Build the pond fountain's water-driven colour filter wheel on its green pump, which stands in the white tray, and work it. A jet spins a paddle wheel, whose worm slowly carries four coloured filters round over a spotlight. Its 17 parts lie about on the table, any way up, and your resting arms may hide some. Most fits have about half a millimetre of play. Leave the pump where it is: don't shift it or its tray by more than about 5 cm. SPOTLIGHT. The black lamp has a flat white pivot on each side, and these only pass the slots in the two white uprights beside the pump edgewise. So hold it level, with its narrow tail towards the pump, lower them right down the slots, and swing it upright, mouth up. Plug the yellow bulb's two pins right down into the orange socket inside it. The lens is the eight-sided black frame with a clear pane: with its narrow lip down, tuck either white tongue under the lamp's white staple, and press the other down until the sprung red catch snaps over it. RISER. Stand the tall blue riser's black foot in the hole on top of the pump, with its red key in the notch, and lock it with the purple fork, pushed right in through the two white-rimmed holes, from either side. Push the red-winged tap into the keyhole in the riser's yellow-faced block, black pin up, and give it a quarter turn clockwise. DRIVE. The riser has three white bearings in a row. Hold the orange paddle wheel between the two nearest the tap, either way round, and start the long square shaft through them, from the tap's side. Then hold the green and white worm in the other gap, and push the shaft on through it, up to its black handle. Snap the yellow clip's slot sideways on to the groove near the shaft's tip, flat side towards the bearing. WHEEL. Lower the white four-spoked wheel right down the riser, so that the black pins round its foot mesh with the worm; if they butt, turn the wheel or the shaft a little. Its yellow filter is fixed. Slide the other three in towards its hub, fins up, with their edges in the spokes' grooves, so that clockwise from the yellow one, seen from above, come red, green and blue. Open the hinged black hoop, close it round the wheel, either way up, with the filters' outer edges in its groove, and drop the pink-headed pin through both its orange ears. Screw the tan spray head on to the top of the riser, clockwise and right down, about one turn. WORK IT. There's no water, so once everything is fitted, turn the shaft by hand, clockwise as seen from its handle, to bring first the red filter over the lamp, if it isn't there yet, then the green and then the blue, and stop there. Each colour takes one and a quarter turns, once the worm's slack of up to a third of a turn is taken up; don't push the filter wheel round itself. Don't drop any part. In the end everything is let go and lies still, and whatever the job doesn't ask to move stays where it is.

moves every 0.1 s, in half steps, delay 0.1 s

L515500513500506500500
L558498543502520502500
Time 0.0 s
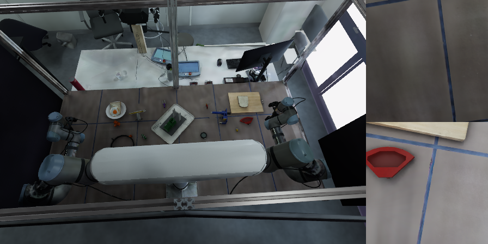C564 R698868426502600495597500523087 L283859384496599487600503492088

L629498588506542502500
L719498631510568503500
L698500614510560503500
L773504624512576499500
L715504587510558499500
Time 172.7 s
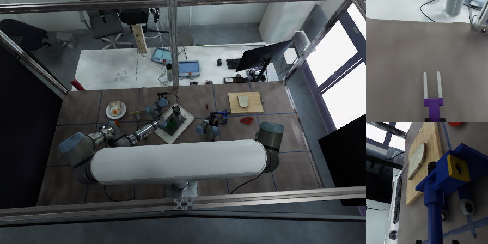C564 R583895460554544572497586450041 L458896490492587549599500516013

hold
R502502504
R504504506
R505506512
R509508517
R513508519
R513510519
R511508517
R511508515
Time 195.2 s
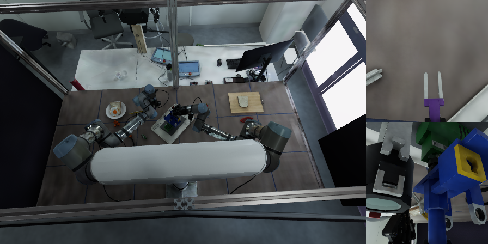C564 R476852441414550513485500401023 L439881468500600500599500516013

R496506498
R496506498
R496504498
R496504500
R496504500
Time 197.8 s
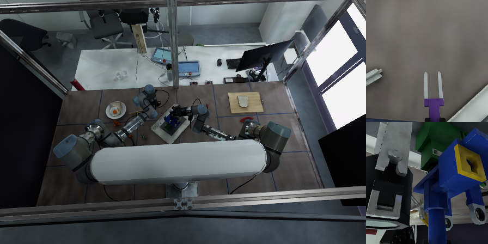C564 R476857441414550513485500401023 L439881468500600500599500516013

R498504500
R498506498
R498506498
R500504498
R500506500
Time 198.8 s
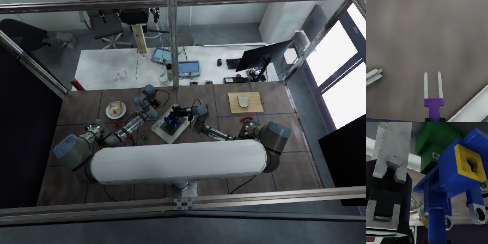C564 R476859441414549513485501401023 L439881468500600500599500516013

R500506500
R498504500
R498504500
R500504500
R500504500
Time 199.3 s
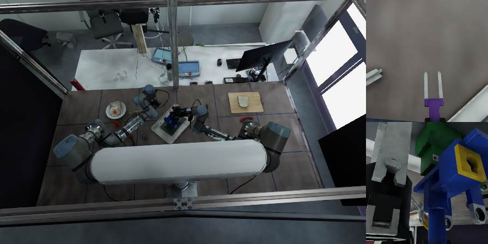C564 R476860441414549513485500401023 L439881468500600500599500516013

hold
R500504500
hold
R500504500
R500504500
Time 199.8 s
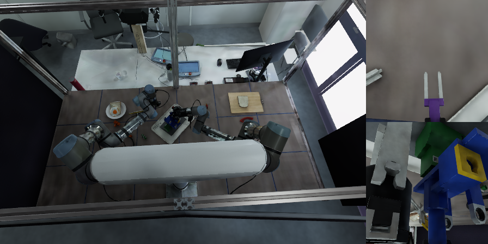C564 R476861441414549513485501401023 L439881468500600500599500516013

R500504500
R500506500
R500506500
R500506500
R500504500
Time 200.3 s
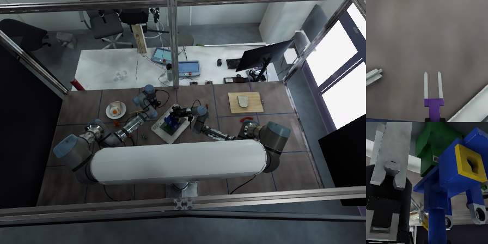C564 R475861441414549513485501401023 L439881468500600500599500516013

R500500500
hold
hold
hold
hold
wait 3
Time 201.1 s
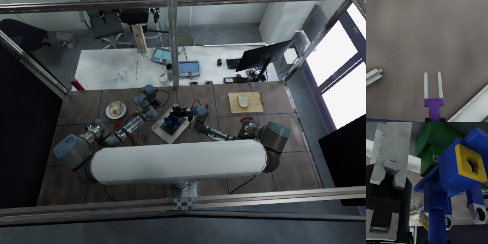C564 R475861441414549513485501401023 L439881468500600500599500516013

hold
R502500500500500502514
R500500500500500502512
R500500500500500502512
R500500500500500500512
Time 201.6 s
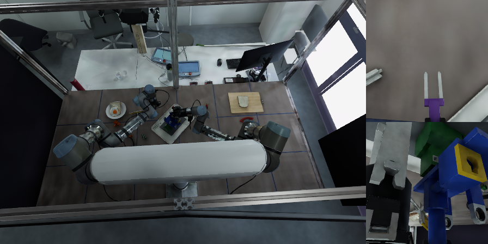C564 R475861441414549513485500401029 L439881468500600500599500516013

R500500500500500500512
hold
hold
hold
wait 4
R520486497
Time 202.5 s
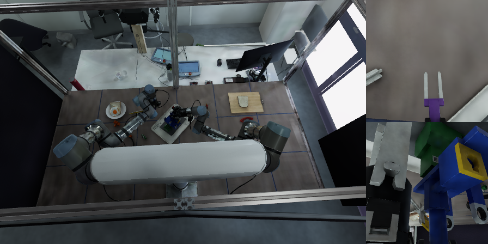C564 R475861441414549513485500401035 L439881468500600500599500516013

R540474494
R565444492
R583416491
R569426492
R548442495
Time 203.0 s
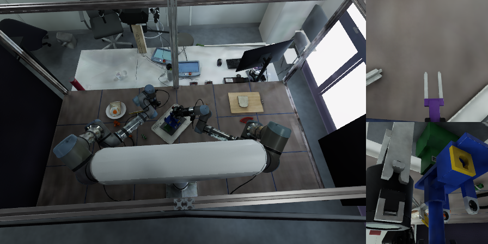C564 R483854440414549513485501401035 L439881468500600500599500516013

R530466498
R516482499
R508492500
R506496502
R504498502
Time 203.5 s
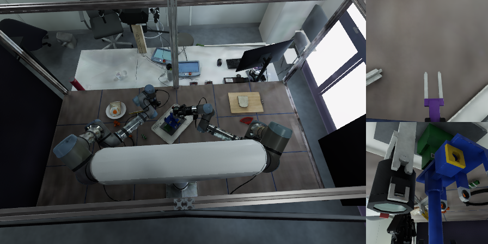C564 R486850439414549513485501401035 L439881468500600500599500516013

hold
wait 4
L502502498500508498490
L504502498502518496490
L508504494504532492490
L512506493507544488490
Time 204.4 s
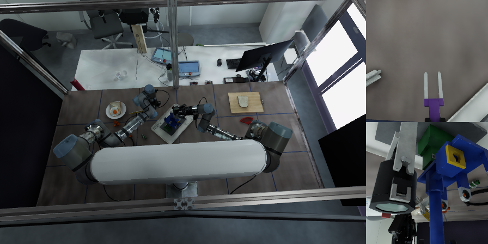C564 R487850440414549513485500401035 L439881468501600501599499511013

L515508491509554486490
L517508491509560486490
L519508491509562484490
L519508491509562484490
L519508489509564484490
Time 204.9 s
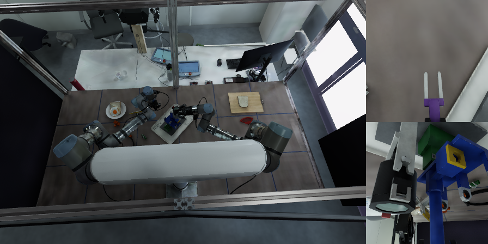C564 R486850440414549513485500401035 L442882467510599504597491479013

L519508489509564484490
L517508489509564484490
L517510489509564486490
L517508489509564486490
L517508489509562486490
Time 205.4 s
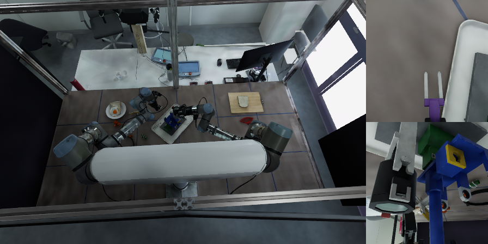C564 R486850440414549513485500401035 L445883465518598504586486451013

L517508491509562484490
L515508491509562484490
L515508491509564484490
L512506493511564485490
L512506493511564485490
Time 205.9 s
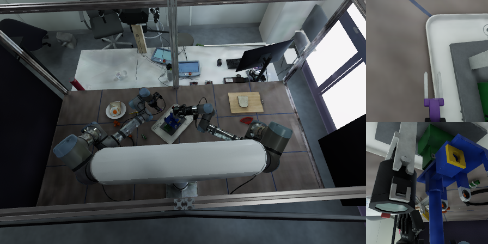C564 R486850440414549513485500401035 L448885464528596500561483423013

L514506493511564485490
L516504493509562484490
L518502493509562484490
L518502493509562484490
L518502493509564484490
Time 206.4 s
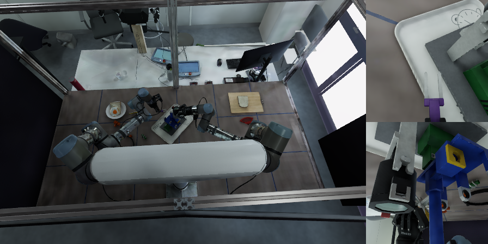C564 R486850440414549513485500401035 L450886462534594495535483408013

L518502493511564485490
L518502493511564485490
L518502493511564485490
L516502493509562484490
L512500497507548486490
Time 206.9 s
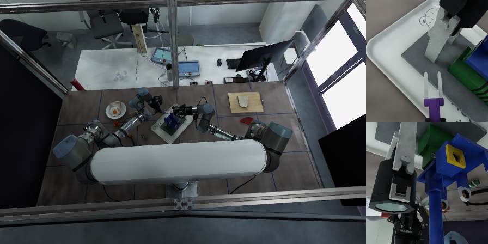C564 R486850440414549513485500401035 L453887460539591487498487401013

L512500497507546488490
L510500497507542488490
L510500497507540490490
L510500497507538490490
L510500499507536490490
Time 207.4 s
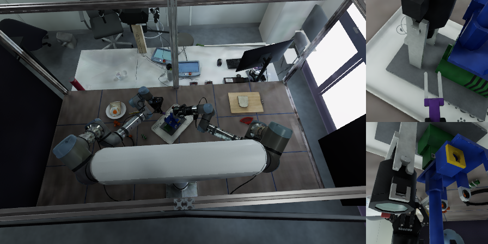C564 R486850440414549513485500401035 L455887459540590481475491404013

L510500499507534490490
L508500498504532492490
L508500498504530492490
L506500498504528494490
L506500498504526494490
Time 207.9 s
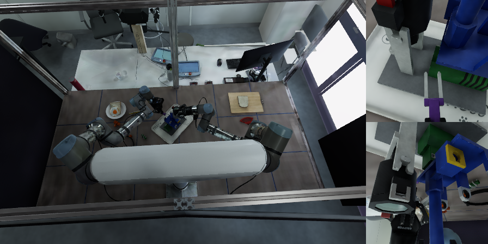C564 R486850440414549513485500401035 L456888459540589477461494408013

L506500498504526494490
L506500498504524494490
L508500498504524494490
L508500498502526494490
L508500498502526494490
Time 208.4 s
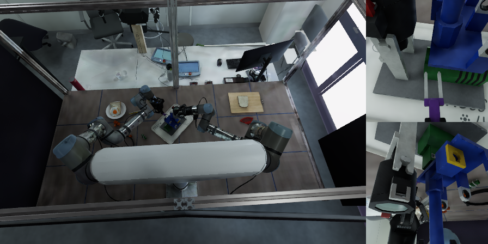C564 R486850440414549513485500401035 L457888458540588474449497414013

L508500496502526494490
L508500496504526492490
L506500498502518494490
L504500498502512496490
L504500500500508498490
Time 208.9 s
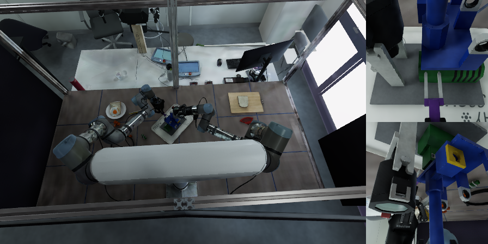C564 R486850440414549513485500401035 L458888458539587470439500421013

hold
hold
hold
hold
hold
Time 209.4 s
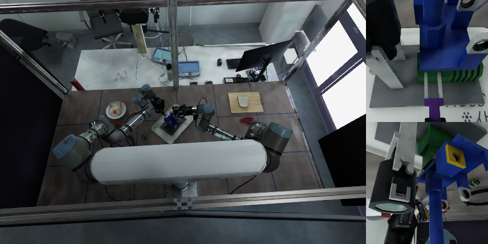C564 R486850440414549513485500401035 L458888458539587469437501422013

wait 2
L500500498
L502500496
L504498496502498502490
L502500496
L502502494
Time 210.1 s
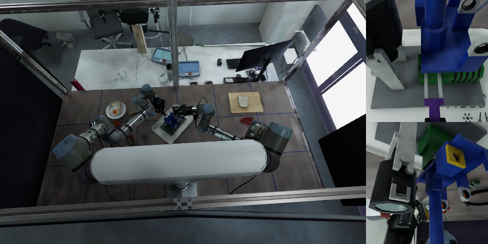C564 R486850440414549513485500401035 L459888458539587470437501422013

L500504494
L502504494
L502504492
L502504492
L502504492
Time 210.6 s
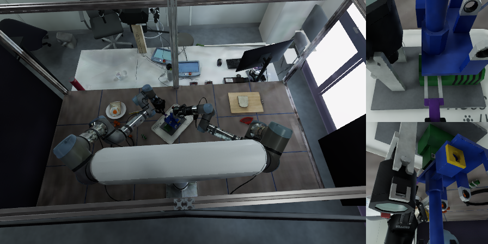C564 R486850440414549513485500401035 L460888457538587470438501422013

L502504494
L502504494
L502504494
L502504494
L502504494
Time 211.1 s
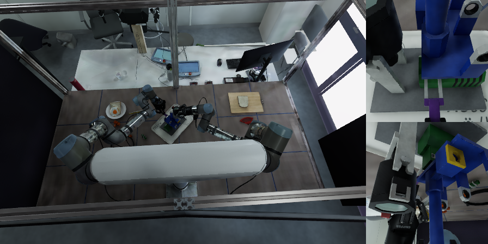C564 R486850440414549513485500401035 L460888457538587470438501422013

L502504494
L502504494
L502504494
L500504494
L500504494
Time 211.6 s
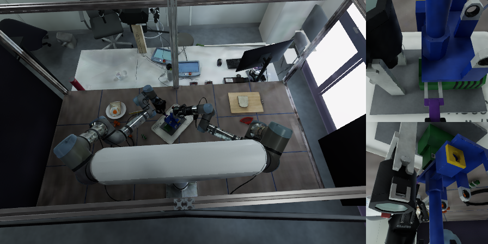C564 R486850440414549513485500401035 L461888456538587470438501422013

L500504494
L500504494
L500504494
L500504494
L502504494
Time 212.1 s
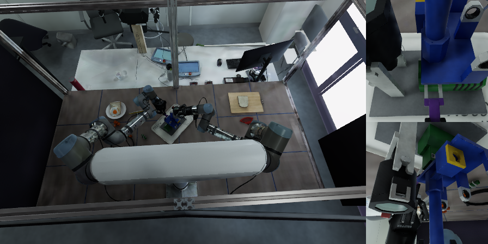C564 R486850440414549513485500401035 L462888455538587470438501422013

L502504494
L502502494
L502502494
L504502494
L504502494
L504502494
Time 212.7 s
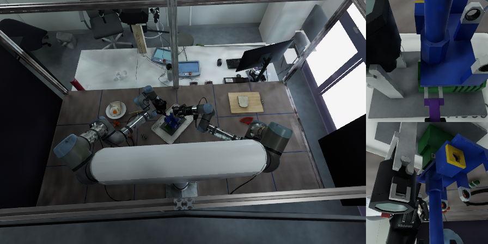C564 R486850440414549513485500401035 L462888455538587470438501422013

L506502494
L506502492
L504502494
L504502492
L504502492
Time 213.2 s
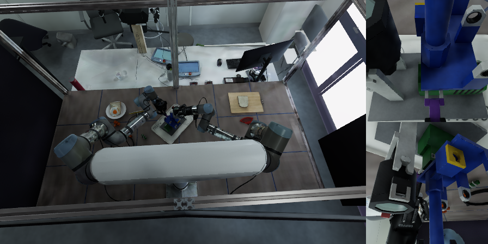C564 R486850440414549513485500401035 L463888454538587470438501422013

L504502492
L504502492
L504502494
L504502494
L504502494
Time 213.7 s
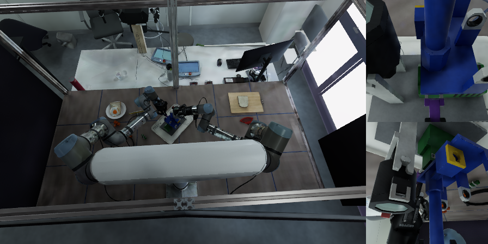C564 R486850440414549513485500401035 L464888453538587470438501422013

L504502494
L504502494
L504502494
L504502494
L504502494
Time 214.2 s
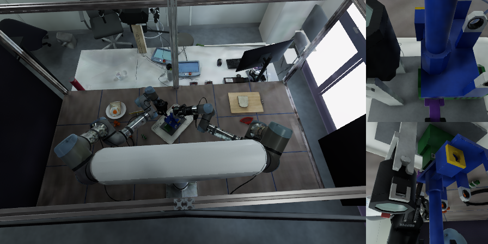C564 R486850440414549513485500401035 L465888453538587470438501422013

L504502494
L504502494
L504502492
L506502492
L504502492
L506502492
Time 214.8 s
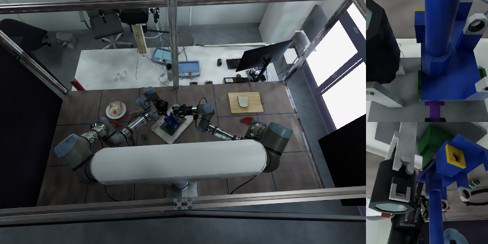C564 R486850440414549513485500401035 L466888452538588470438501422013

L500500500
hold
hold
hold
hold
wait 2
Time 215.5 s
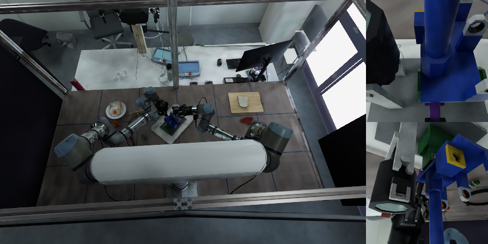C564 R486850440414549513485500401035 L466888452538588470438500422013

hold
hold
L500500500
L502500498
hold
L502502496
L502502496
L504502494
L504502492
L506502492
L507502490
L509502490
L511502489
L511502489
L500500500
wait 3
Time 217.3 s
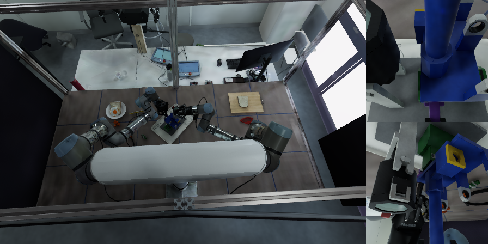C564 R486850440414549513485500401035 L466888452538588470438500422013

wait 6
L500500500
L498500502
L496500502
L496500504
L496500504
L494500504
L494502506
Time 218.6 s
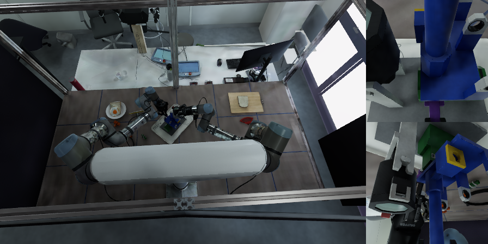C564 R486850440414549513485500401035 L465888452538587470438500422013

L492502506
L492502506
L494502504
L496502502
hold
